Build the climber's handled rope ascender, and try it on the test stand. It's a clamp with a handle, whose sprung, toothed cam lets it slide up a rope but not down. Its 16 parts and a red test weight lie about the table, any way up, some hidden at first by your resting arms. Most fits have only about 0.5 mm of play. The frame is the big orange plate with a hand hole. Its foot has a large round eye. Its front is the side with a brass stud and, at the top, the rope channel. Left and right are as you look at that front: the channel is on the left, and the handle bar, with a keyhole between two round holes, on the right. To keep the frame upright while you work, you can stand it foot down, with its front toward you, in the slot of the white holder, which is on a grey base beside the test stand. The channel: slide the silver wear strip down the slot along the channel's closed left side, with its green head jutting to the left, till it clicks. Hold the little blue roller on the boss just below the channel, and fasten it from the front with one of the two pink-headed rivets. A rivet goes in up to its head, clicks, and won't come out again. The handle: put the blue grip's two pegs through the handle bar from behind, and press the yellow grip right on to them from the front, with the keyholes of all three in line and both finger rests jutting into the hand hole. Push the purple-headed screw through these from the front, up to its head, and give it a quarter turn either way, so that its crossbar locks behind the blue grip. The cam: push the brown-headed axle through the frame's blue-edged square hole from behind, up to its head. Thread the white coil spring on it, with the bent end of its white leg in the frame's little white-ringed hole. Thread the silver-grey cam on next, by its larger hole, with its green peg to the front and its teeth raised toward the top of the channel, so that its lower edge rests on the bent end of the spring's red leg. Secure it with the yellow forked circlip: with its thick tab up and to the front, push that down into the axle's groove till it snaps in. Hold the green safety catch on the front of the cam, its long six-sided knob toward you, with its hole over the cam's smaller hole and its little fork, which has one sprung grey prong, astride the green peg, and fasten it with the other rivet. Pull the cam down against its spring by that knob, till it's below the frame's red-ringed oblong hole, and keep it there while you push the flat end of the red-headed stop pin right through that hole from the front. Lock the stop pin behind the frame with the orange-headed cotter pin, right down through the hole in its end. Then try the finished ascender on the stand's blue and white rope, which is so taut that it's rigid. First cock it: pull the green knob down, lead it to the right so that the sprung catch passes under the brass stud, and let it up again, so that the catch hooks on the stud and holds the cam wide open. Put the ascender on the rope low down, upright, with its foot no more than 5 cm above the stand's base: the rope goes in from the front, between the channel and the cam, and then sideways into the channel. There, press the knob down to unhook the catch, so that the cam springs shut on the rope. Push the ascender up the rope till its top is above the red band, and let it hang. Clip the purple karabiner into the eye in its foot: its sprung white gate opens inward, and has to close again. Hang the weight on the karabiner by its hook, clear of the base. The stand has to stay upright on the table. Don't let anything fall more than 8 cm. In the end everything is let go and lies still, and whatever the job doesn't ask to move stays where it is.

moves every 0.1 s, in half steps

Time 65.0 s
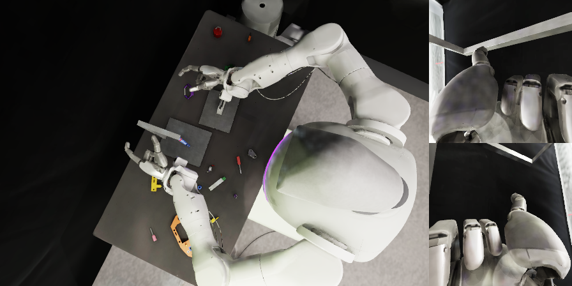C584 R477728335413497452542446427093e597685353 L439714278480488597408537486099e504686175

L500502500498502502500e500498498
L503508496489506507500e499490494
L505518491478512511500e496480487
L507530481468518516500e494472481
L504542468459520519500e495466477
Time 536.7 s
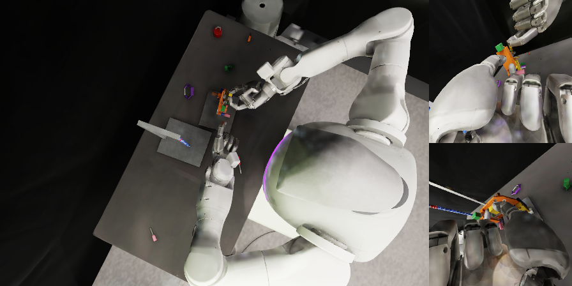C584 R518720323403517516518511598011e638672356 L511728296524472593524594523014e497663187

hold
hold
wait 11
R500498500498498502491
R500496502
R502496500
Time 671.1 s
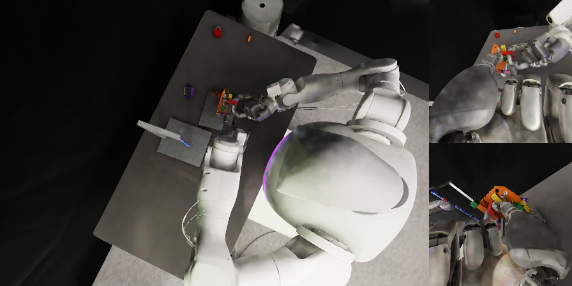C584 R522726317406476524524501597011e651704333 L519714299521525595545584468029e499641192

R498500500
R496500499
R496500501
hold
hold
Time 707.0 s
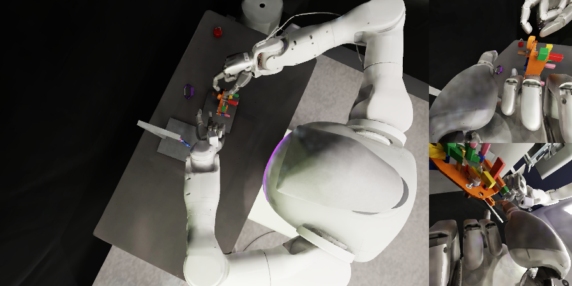C584 R510717327452557433583504444021e626663360 L494723305497498600554584503054e497658190

R514488520 L503504494504508531500
R508492513 L503500496504504519500
R508494513 L503500496504504519500
R514494520 L503502496504508529500
R508496515 L502502498504504519500
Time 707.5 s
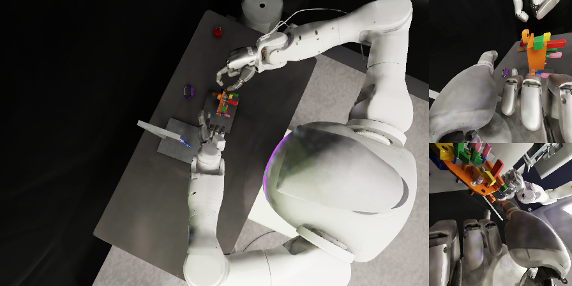C584 R513715331452557433583504444021e629663359 L495724304503495600535594504054e497657190

R508498515 L503502496504504519500
R514498520 L505504495505508527500
R510498515 L503500496504504519500
R510498513 L503500496504504519500
R514498520 L503502496504508529500
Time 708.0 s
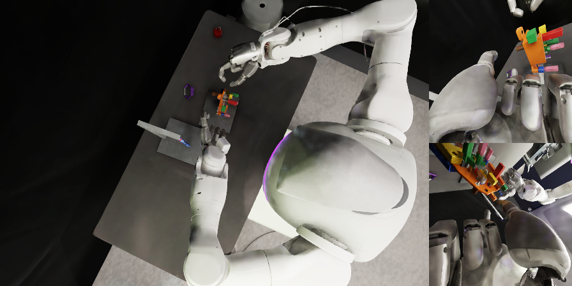C584 R516714334452557433583504444021e632663359 L496724303509492599517598506054e497656191

R510500515 L502502498504504519500
R510500515 L504502497504504519500
R515500520 L505504495504508529500
R510500513 L502502498504506519500
R510500515 L504500499504504519500
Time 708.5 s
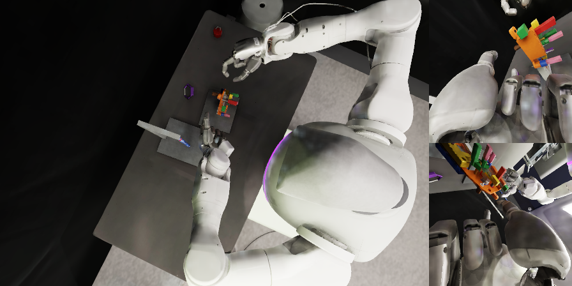C584 R519714339452557433583504444021e635662358 L497725302516491598495599510054e497656192

R514500520 L504502497504506529500
R510500515 L503502496501504520500
R510500515 L504502499504504519500
R515498520 L504502497504508529500
R510498513 L504504497502506518500
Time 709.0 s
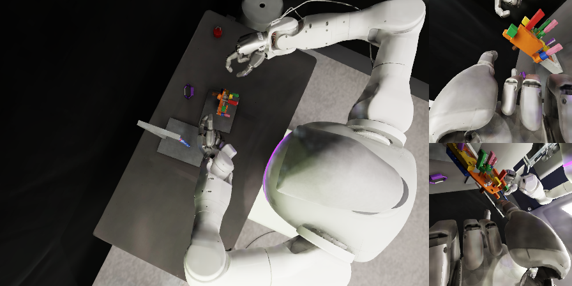C584 R522714344452557433583504444021e637662357 L498725301523493597473595513054e497656194

R508500513 L504502499504504519500
R512500518 L504502499505506525500
R512500516 L504502499504506519500
R505500507 L504502499503506523500e499518492
L506504499504506531500e499526490
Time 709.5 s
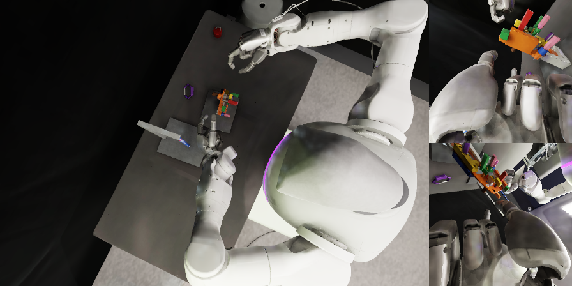C584 R524714347452557433583504444021e639662357 L499726301530495595457588518054e497657194

L504504497506506533500
L506504497506508533500
L506504499506508533500
L506504501506508533500e500530488
L508504499504508533500e501534480
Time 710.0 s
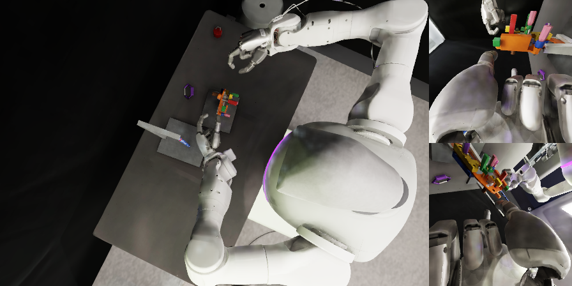C584 R524714347452557433583504444021e639662357 L501726301538501592431567528054e497662194

L504506497504508533500
L506502501506508533500
L508502501506508533500e501522494
L508504499506508533500e502528486
L504506499504508531500
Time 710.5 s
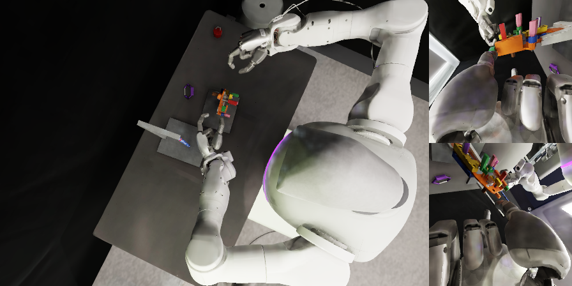C584 R524714347452557433583504444021e639662357 L503727300543509590417543536054e497667193

L508504501506508533500
L510502501506508533500e503526490
L504502501504504519500
L502502502501502510500
L505502505502502512500
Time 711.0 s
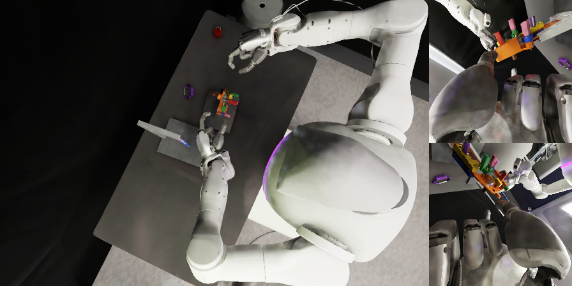C584 R524714347452557433583504444021e639662357 L504728301545516588412522542054e498671192

L505502505502504512500e504524488
L505502505502504512500e506528483
L502504502502502512500
L502502502501500506500
L504502503501502506500
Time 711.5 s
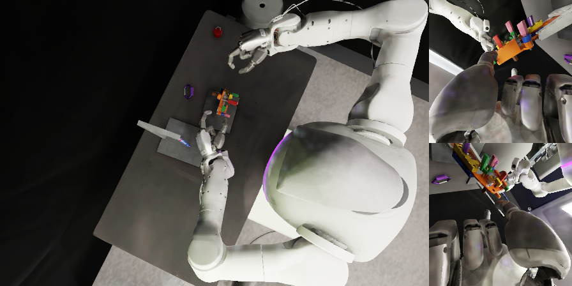C584 R524714347452557433583504444021e639662357 L506728302546519587411511544054e498675191

L505502505501502510500e506522487
L505502505501502510500e506528483
L502504502501502508500
L503502504503502510500
L505502505503502510500
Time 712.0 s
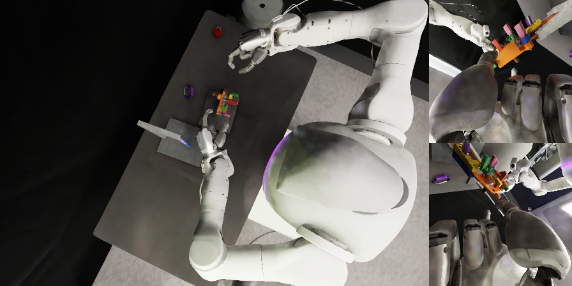C584 R524714347452557433583504444021e639662357 L507729303546522586411502546054e499678190

L505502505501502508500e508522489
Le506520485
hold
hold
hold
L500502502500500500494
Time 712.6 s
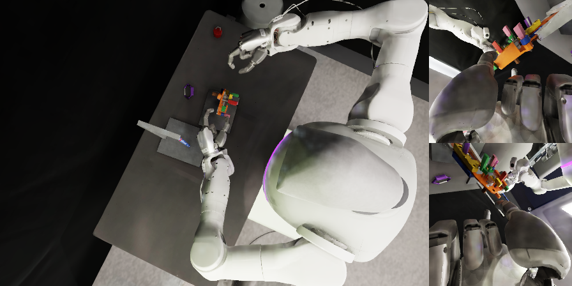C584 R524714347452557433583504444021e639662357 L507729304546523586412499547054e500681189

L501502504500500500494
L505502505
L505502505e510526489
L503504506e512530485
L501508504
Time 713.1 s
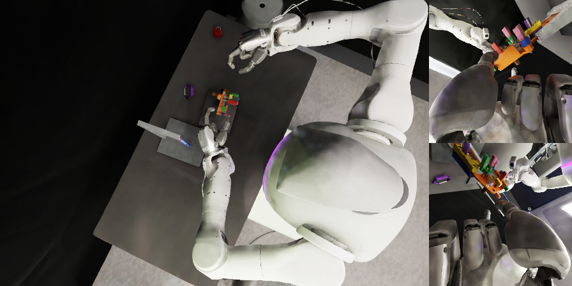C584 R524714347452557433583504444021e639662357 L508730305546523586412499547050e502685188

L503504504
L505502505
L505502505e507518495
L503504504500500498500e509522493
L503506504
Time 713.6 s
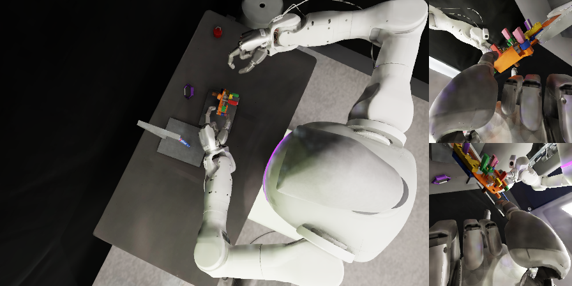C584 R524714347452557433583504444021e639662357 L509730306546523586412500547050e503688187

L503502506
L503502506
L503502506
L505502507e509516495
L505504505e509520493
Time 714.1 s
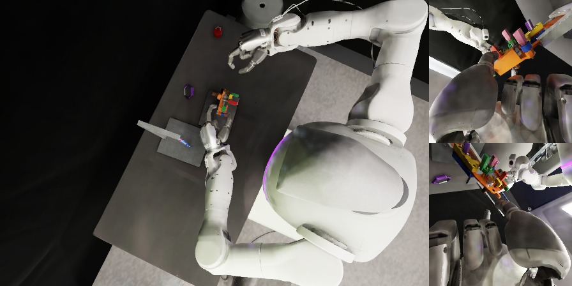C584 R524714347452557433583504444021e639662357 L510731308546523586412500547050e504690188

L504506503
hold
L501500504
L503502506
L505502507
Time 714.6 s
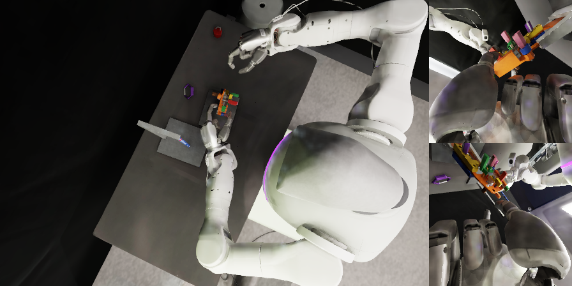C584 R524714347452557433583504444021e639662357 L511731309546523586412500547050e504691189

L503502506
L503502506e506514499
L503500504e507514495
hold
hold
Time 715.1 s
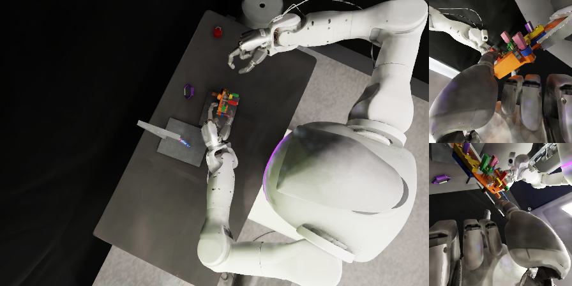C584 R524714347452557433583504444021e639662357 L511731310546523586412500547050e505693189

hold
hold
L500502500500502500460
L500500500500502500460
L502500498500500500470
L502500498500500500470
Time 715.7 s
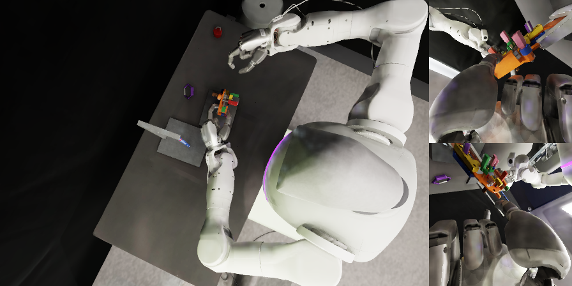C584 R524714347452557433583504444021e639662357 L511732310546523586412500547032e505693189

L502500500500500500470
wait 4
L502498500
L502494500
L502492500
L500492500
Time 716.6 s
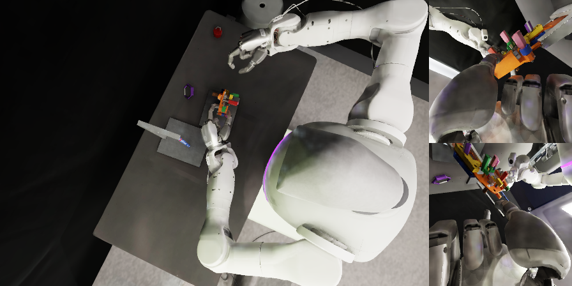C584 R524714347452557433583504444021e639662357 L511731310546523586412501547032e505693189

L500492500
L500492500
L500492500
L500492500
L500490500
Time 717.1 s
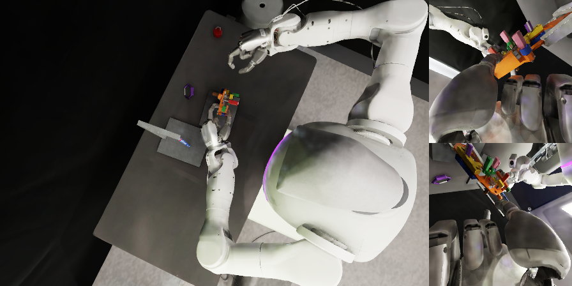C584 R524714347452557433583504444021e639662357 L511729310546523586412501547032e505692188

L500492500
L500492500
L500492500
L500490500
L500490502
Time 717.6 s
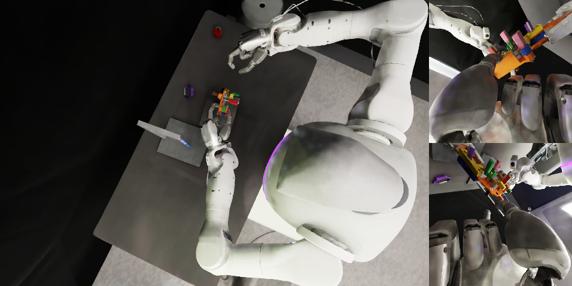C584 R524714347452557433583504444021e639662357 L511728310546523586412501547032e504691188

L500492502e503506494
L500496500e505508495
hold
hold
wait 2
L498486500
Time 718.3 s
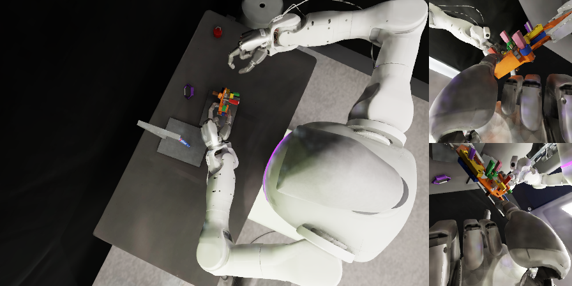C584 R524714347452557433583504444021e639662357 L511726310546523586412501547032e504692187

L498474502
L498470502
L498478500
L498480500
L498474502
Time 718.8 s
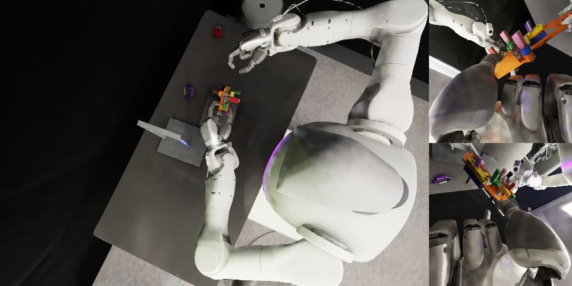C584 R524714347452557433583504444021e639662357 L512721310546523586412501547032e503689186

L498472502
L498472500
L498476500
L496474499
L498472500
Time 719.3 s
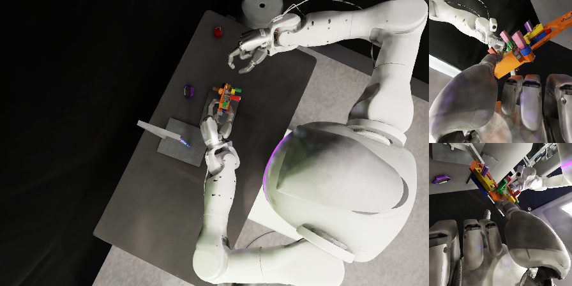C584 R524714347452557433583504444021e639662357 L512714310546523586412501547032e502685184

L498472502
L496472501
L498474500
L497476496
L493476491
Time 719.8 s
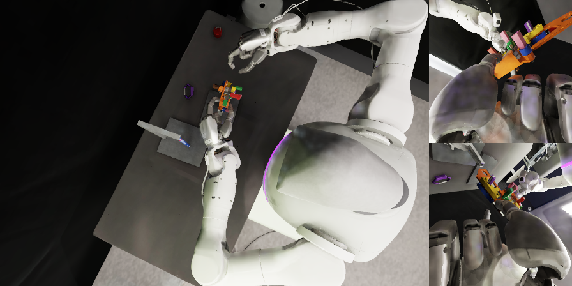C584 R524714347452557433583504444021e639662357 L512707310546523586412501547032e501682183

L491476489
L490488485
L487498478500496500490
L485502474
L488502480500496500490
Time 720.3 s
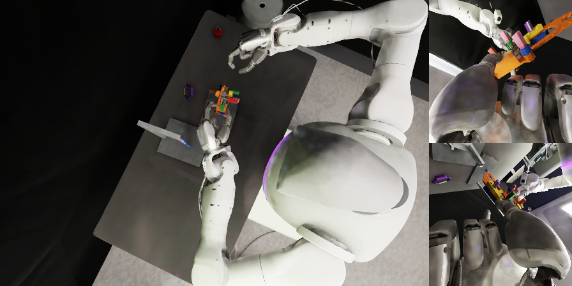C584 R524714347452557433583504444021e638662357 L509704305545523587411500546032e502680177

R495500495 L490502483
R487500488 L489504478498496500490
R484500486 L487504474498494500490
R487502490 L488502480
R489502490 L488502480
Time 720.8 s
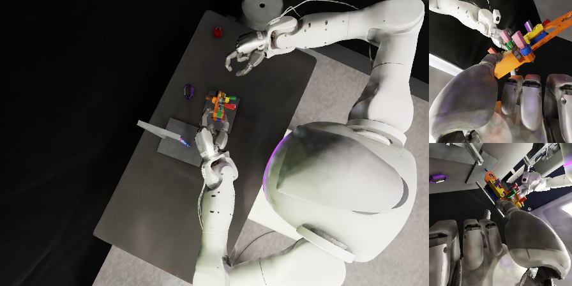C584 R521715344452557433583504444021e636662358 L506705299542523588410501543032e503679172

R487502488502502502500 L489502476500496500490
R486502486 L487504474
R489502490 L488504480
R489500490 L490504481500496498490
R485502488 L491504477500494498490
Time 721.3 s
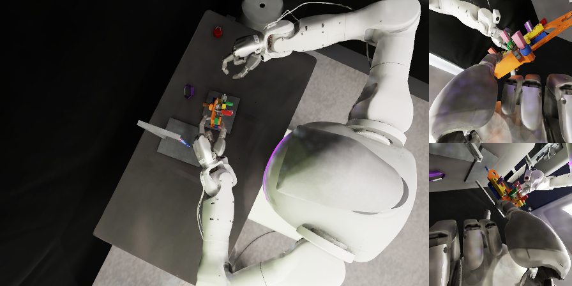C584 R518715341451557434582505444021e634662358 L504706293539523589408502540032e505678166

R484502486 L487504474
R489500489 L490504481500496500490
R489500489 L492504481500494500490
R485502488502502500500 L491506477
R486502486 L489506474500496500490
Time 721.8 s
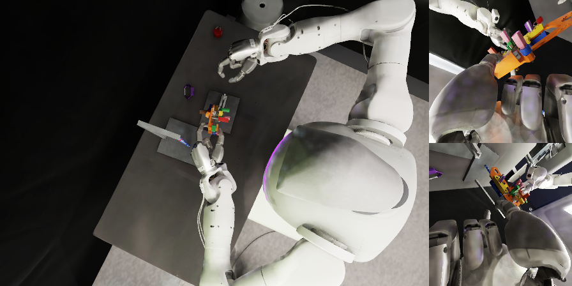C584 R514715338451557435582506443021e631663359 L501707287536523590407502536032e507677161

R489500490 L492506481500496500490
R487500490 L493506479500494500490
R485502488 L491506475500494500490
R486502486 L491508475500494500490
R489500490500502500500 L494506481
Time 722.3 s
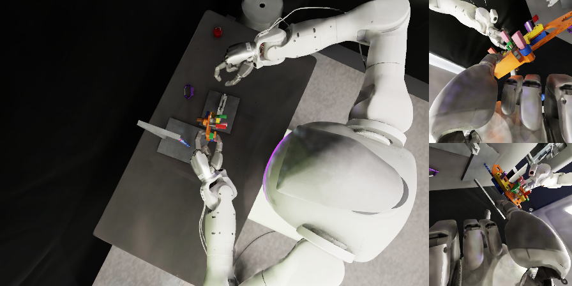C584 R511715335451557435582506443021e628663359 L500709281532523592405502532032e509677157

R489500490 L495506479500494502490
R485502488 L493508475500494502490
R486502486502502502500 L491510475500494500490
R489502490 L494506481
R489502490 L495506479500494500490
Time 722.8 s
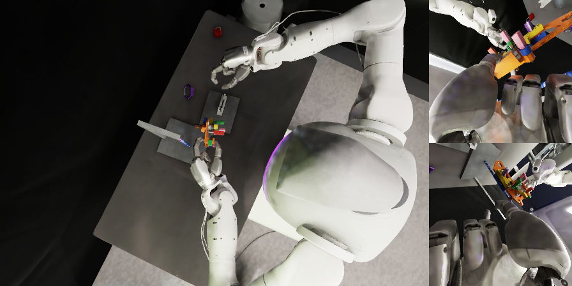C584 R508716332449557436581507442021e625663360 L498711275527523593404502528032e512676153

R485502488 L495508475500492500490
R486502486 L493510473500492500490
R489502489 L495508479
R489502490 L494508481500496500490
R485502488 L495510477500494500490
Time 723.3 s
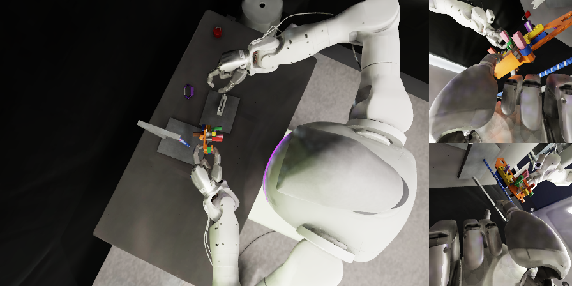C584 R505716329449558436581507442021e621664360 L497713269522524595403502522032e514675149

R484502486 L495510473500492500490
R489502490 L497506479500494500490
R489502490502502500500 L495508479500494500490
R485502488 L495510475502492500490
R486502486 L495510473500492500490
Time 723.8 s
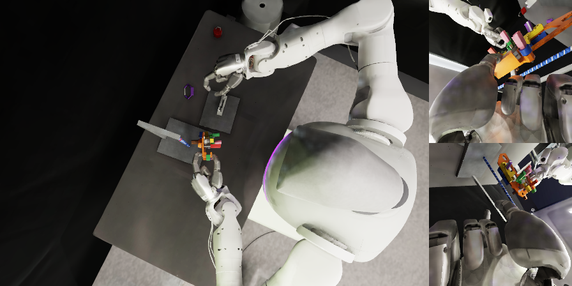C584 R501717326449558437581508441021e617664360 L496716263516523596401502516032e517675145

R489502490 L497508479500494500490
R489502490 L497508479500494500490e516506486
R485504488 L497510477500492500490e516506484
R486504486500502502500 L495514473500492500490
R489502490 L497508479500494500490
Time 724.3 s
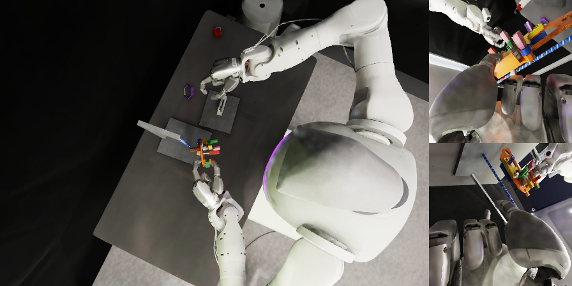C584 R498718323448558437580508441021e614665360 L496718257511523597401502511032e520675142

R487502490 L492508481500492500490
R486504486 L489510478500490500490
R486504484 L489512476500490500490
R489502490502502500500 L492508485
R489502492 L487506488500494500490
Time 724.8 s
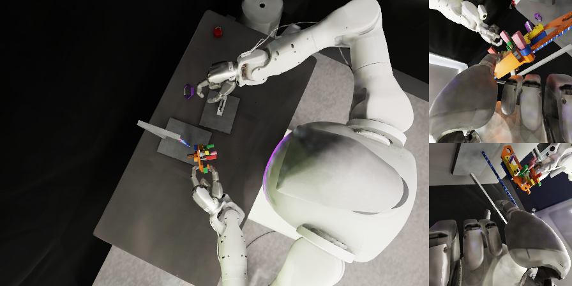C584 R494718320447558438580509440021e610665360 L493721252503523597400502503032e522674141

R485504488 L482508485500490500490
R486506486 L478508483500490502490
R489504490 L485506488500494502490
R489502490 L483506490500494500490e511510495
R487504488 L477506489500490500490e511512495
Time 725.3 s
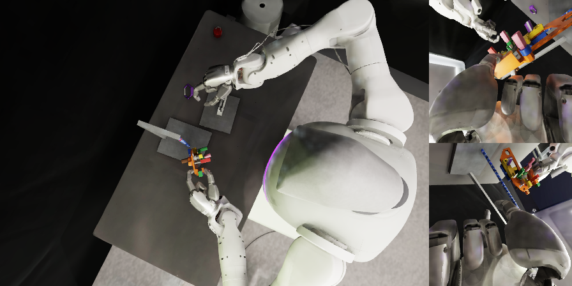C584 R491719317447558438580509440021e606666359 L489722249496523597400501495032e523676140

R486504486502502500500 L478512487498490500490
R489502490 L481506491500492500490
R489504490e492512497 L481504491500492500490
R487504488e488514496 L477504491500490500490
R488506486 L473504490500490500490
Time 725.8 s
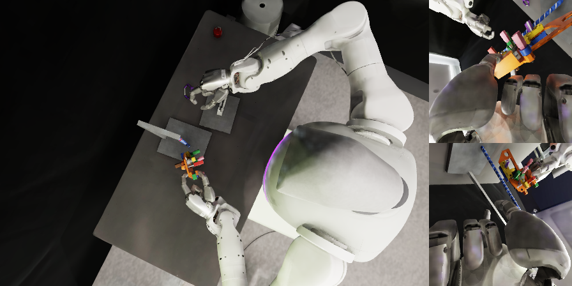C584 R488720314446559439579510440021e602668358 L483724246488523596401502487032e524677140

R489504490 L479504493500492500490
R489504489 L478502495500492500490
R485504488500502502500 L476502495500492500490e506514499
R485504488 L475502493500490500490e508516499
R489504489 L481508493500492500490
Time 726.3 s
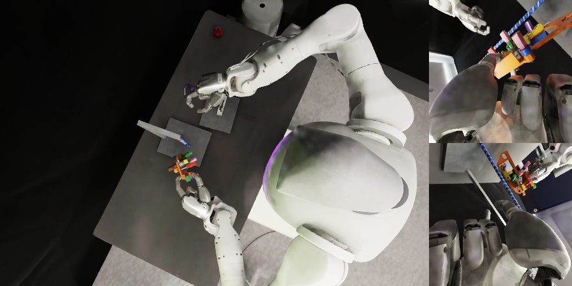C584 R485722311446558440579510439021e598669357 L477725245480523595402502479032e524679140

R491502491 L480502497500494500490
R491502493 L482502502500494500490
R491502493 L482500502500492500490e510522501
R491502491 L486504502500494500490
R493502493502502500500 L488502502500496500490
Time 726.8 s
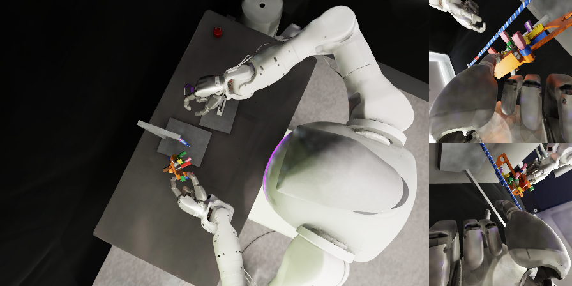C584 R482722309445558440578510439021e596670357 L473725245475523594403502474032e525683141

R493502495 L488500500500496500490
R495502495 L492500499
R497502496 L494500501500496500490
R497502496 L492500503e508516503
R496502497 L494504503
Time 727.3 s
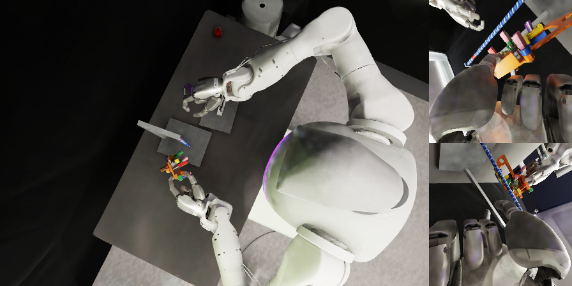C584 R481723308445559441578511439021e594670356 L471725246473523593404502472032e526686142

R496502497 L494502503500498500490
R495500495 L492500503
R495500495 L492500503500496502490
R496502497 L494500503
R496502497 L494500503
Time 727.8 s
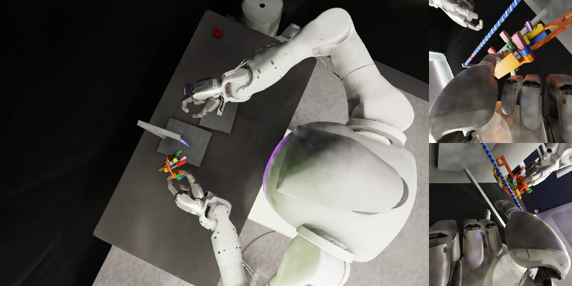C584 R480723307445559441578511439021e593670355 L469726247471523593405501470032e526688143

R497500496 L492498503500498500490
R497500496 L492500503e510518501
R496502497 L494500503500496500490e514522502
R496502497 L496504501
R496500497 L494500503
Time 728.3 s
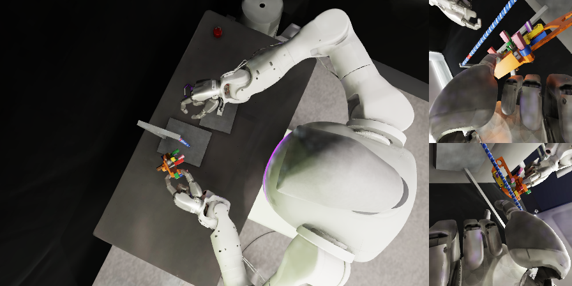C584 R479723306445559441578511439021e592670355 L468726247469524592405502468032e528691143

L496500501
hold
Le508510499
Le508510499
hold
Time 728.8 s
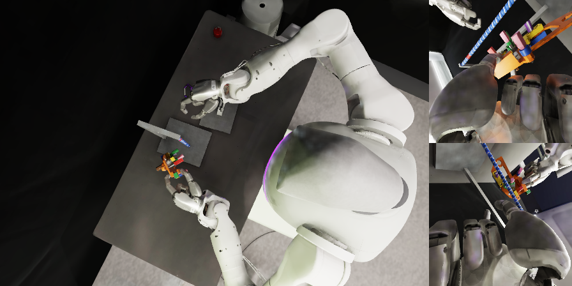C584 R479723306445559441578511439021e592671355 L467726248469524592405502468032e529692144

hold
hold
L496500512502496500490
L495500524502494500490
L496498528502494500490
L495498526502494500490e507536521
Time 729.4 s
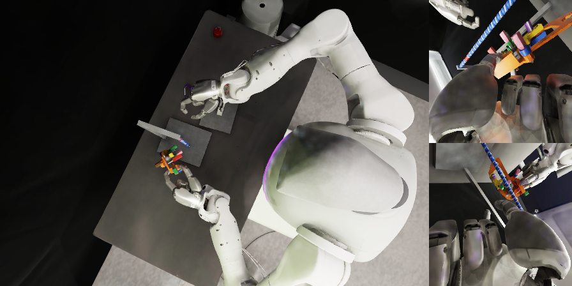C584 R479723306445559441578511438021e592671355 L466726252465522591407502464032e528696147

L496500516e517532512
L498504514500498500490
L498500518500496500490
L496498518
L496500516502498500490e518530516
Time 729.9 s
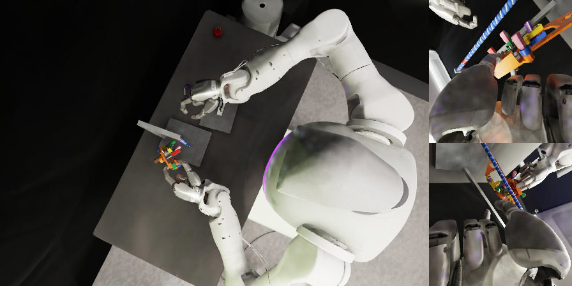C584 R479723306445559441578511438021e592671355 L465726256463522590408502461032e529701150

L496500514e524536515
L496502512
L496500512500498500490
L496500512
L497500510e524530515
